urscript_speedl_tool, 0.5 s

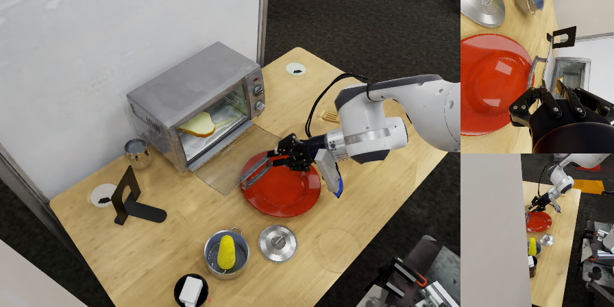R 128 766 586, -85 50 14, -48 -86 17, 36. Camera 902, 0 78 62, 100 0 0

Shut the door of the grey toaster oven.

speedl(in_tool([-0.012, -0.091, 0.064, -0.08, 0.01, 0.18]), a=5)
rq_move(151)
